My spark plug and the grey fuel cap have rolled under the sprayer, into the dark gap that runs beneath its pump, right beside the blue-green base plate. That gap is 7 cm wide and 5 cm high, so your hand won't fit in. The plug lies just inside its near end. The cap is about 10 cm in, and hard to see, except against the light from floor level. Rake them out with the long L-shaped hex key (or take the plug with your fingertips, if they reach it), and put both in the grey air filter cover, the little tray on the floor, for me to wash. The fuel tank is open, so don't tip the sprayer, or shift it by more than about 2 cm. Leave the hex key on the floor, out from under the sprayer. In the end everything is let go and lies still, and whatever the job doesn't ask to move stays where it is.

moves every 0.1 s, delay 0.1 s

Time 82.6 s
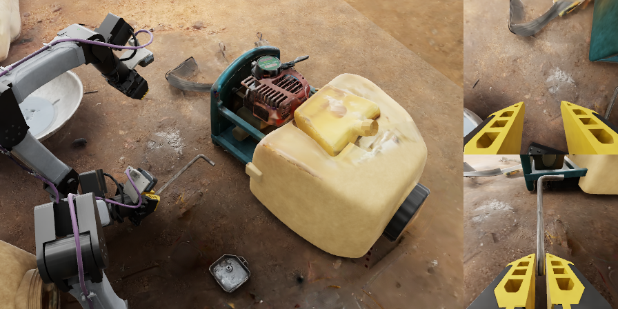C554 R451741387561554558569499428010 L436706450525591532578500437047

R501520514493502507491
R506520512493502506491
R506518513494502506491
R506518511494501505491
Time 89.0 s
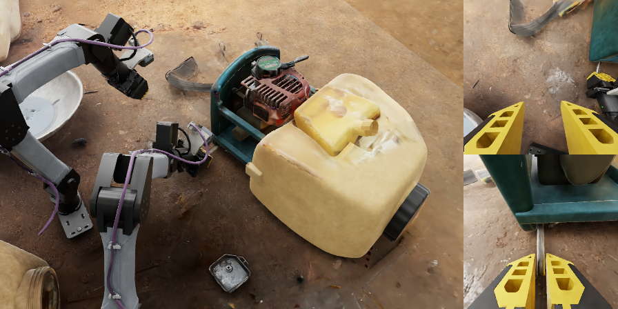C554 R484748425559561553568497427010 L436706450525591532578500437047

hold
R500501500499500502491
R500501500497500504491
R500503500496500506491
R499504500495500508491
R498506499496500508491
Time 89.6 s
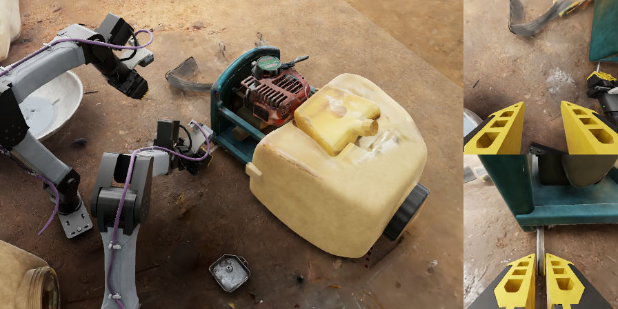C554 R485748425558564551569495427010 L436706450525591532578500437047

R497507498496500508491
R496508497497500507491
R496508497498500506491
R496508497499500504491
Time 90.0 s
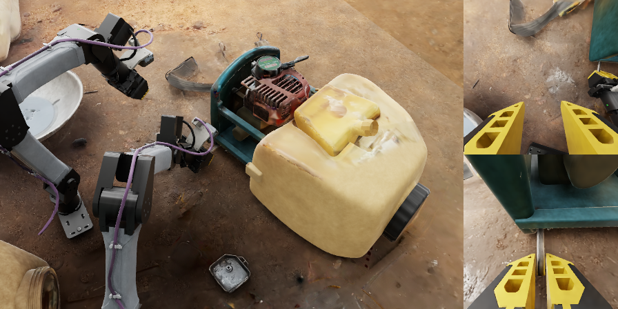C554 R485747426555568549569496427010 L436706450525591532578500437047

R496508497499500504491
R496507497499500503491
R496507497499500503491
R497506497
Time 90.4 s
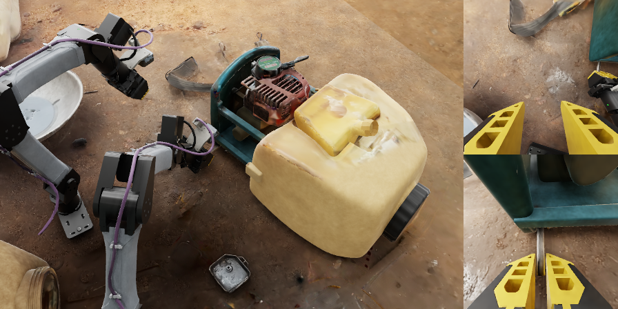C554 R485748425554569549569498427010 L436706450525591532578500437047

R499505497
R500504497
R500503498
R500502498
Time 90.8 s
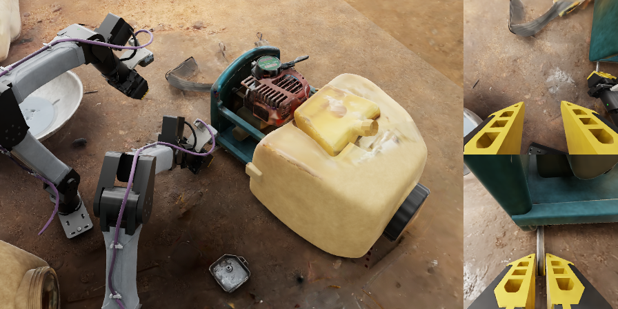C554 R485749425553570549568499427010 L436706450525591532578500437047

R500502498
R500502498
R500502498
R500502498
R500502498
R500502498
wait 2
R501497500
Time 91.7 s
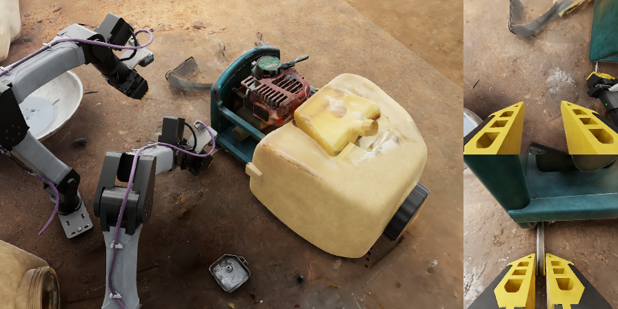C554 R484750424552570548569498427010 L436706450525591532578500437047

R501497500
R501497500
R501497500
R501497501
R501497501
R501497501
R501497500
R501497501
R501498501
R501498500498500501491
R501499500497500503491
R500499501496500504491
R500498504496500505491
R499498505498500505491
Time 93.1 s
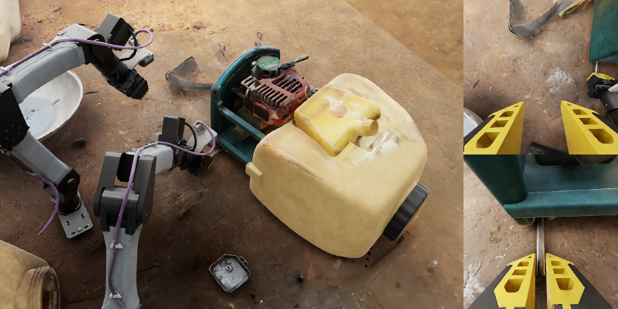C554 R484750423552573545569496427010 L436706450525591532578500437047

R498501504498500505491
R494505498498500504491
R491504495499500504491
R487503492500500503491
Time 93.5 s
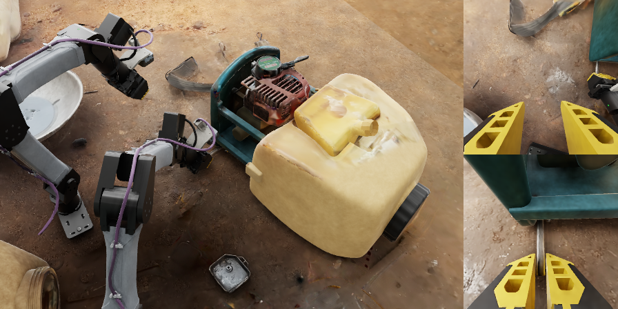C554 R484749424550574544569496428010 L436706450525591532578500437047

R485503487500501503491
R480501483500501503491
R476499479499500503491
R473498478499500503491
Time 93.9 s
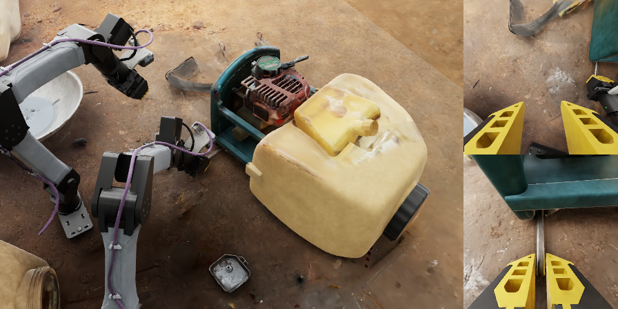C554 R482751421551574544568497427011 L436706450525591532578500437047

R473497478499500503491
R472496478499500503491
R472496478500501503491
R472496477500501503491
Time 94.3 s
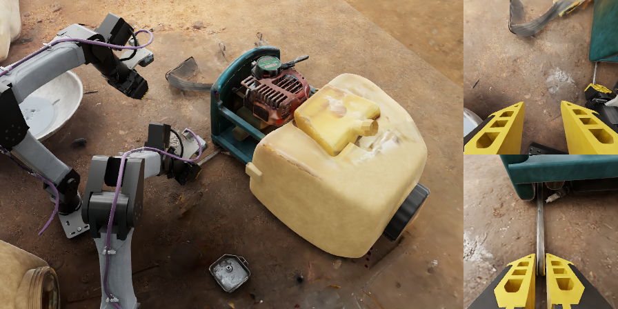C554 R474751414551574543568496426010 L436706450525591532578500437047

R472495476500501503491
R473495475
R474495473
R476495471
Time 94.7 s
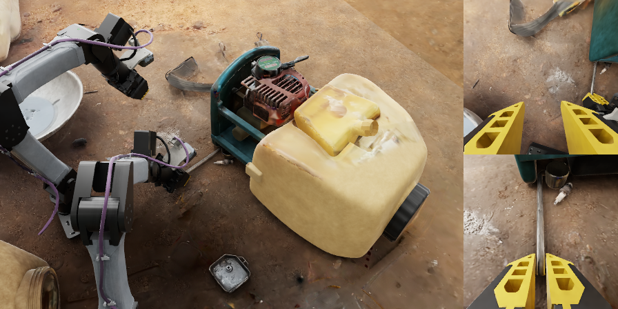C554 R466751408550575543568497427010 L436706450525591532578500437047

R477495469
R480494468
R481494467
R484493466500502502491
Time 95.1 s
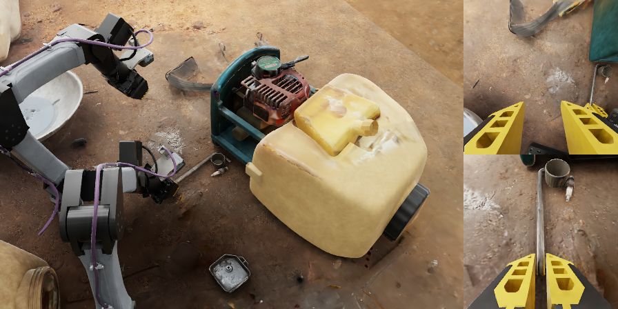C554 R460751400549575543568497427010 L436706450525591532578500437047

R487493465500501501491
R489493465500500501491
R490493465
R491493469500500501491
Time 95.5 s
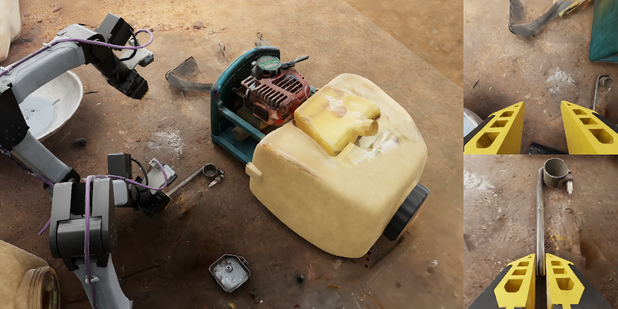C554 R456751388548577543570497428010 L436706450525591532578500437047

R491493471
R492493474500500501491
R492494474
R495493482500500499491
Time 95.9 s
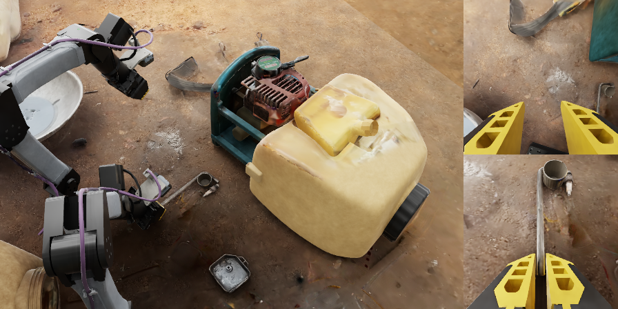C554 R453750382546577544571498429010 L436706450525591532578500437047

R498491491501501498491
R501485499503501496491
R503480503505502495491
R504474503507502493491
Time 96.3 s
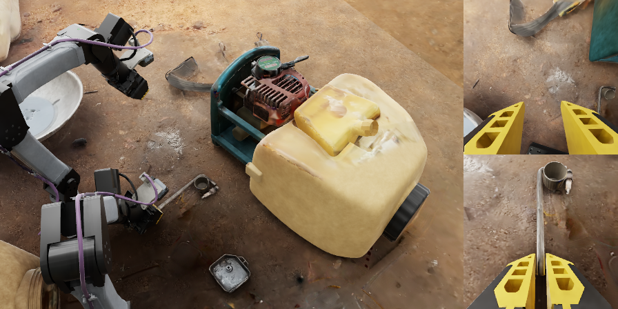C554 R451749379547576545571497430010 L436706450525591532578500437047

R504469504508502492491
R503473503507502493491
R503480501505501495491
R503486500503501496491
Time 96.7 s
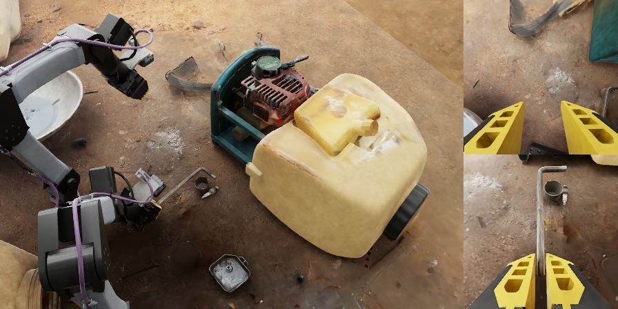C554 R452745381550572548571498430010 L436706450525591532578500437047

R503488500502501497491
R502489500502501497491
R502489500502501498491
R501490500
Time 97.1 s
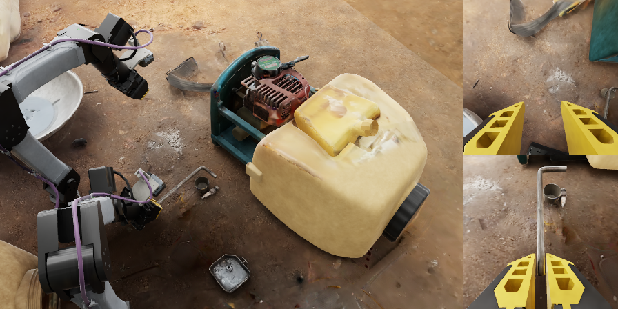C554 R452744381551571549571498429010 L436706450525591532578500437047

R501493500
R500497500
R500499500
hold
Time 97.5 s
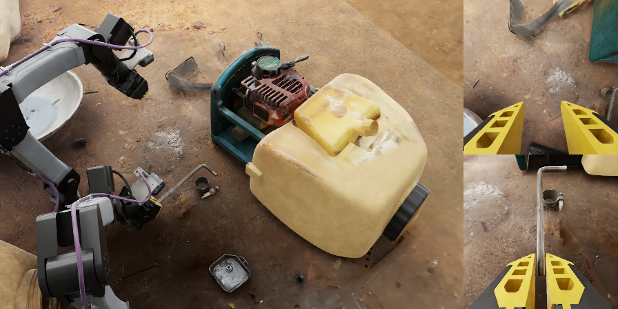C554 R452742380552570549570497429010 L436706450525591532578500437047

R499499502
R499499502
R499499502
R499499502
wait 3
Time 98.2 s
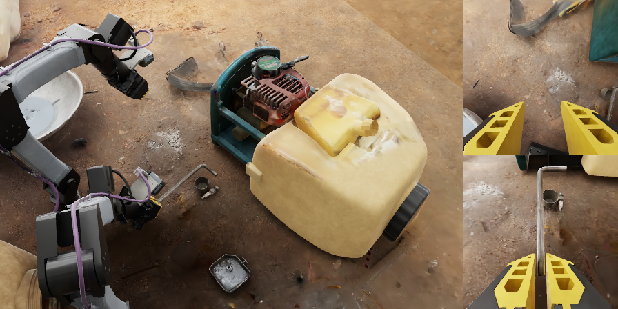C554 R452742380552570549570497429010 L436706450525591532578500437047

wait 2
R509500488
R518499476499501501491
R517501476
R521504471497501502491
R522509467495499503491
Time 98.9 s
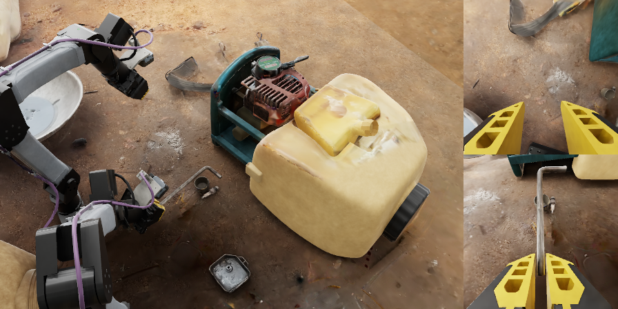C554 R456738376553568550569500427010 L436706450525591532578500437047

R526511459494499503491
R526512458494499504491
R521514462494497504491
R516518466493496504491
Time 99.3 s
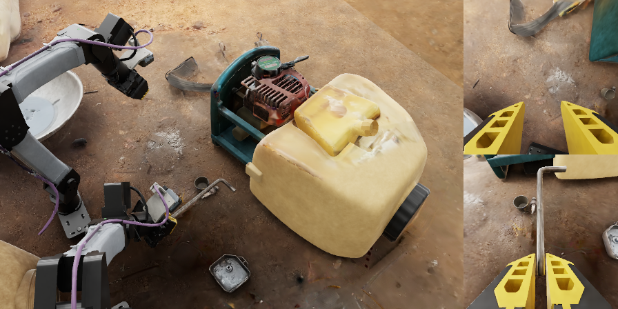C554 R466738364554569548566501425010 L436706450525591532578500437047

R508525474492496505491
R502528482492496505491
R499530486493496505491
R498528490495497505491
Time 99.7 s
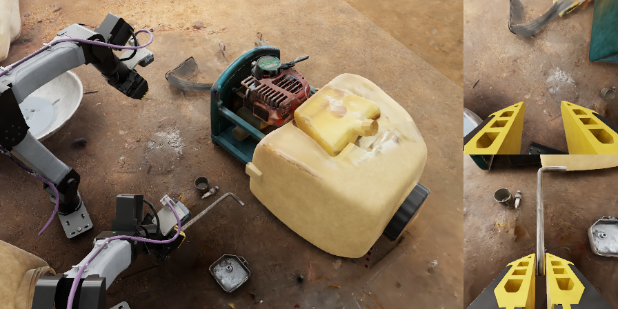C554 R469741359553572545566499425010 L436706450525591532578500437047

R498526494497497505491
R497522498498497505491
R497518499499498504491
R497518499499498504491
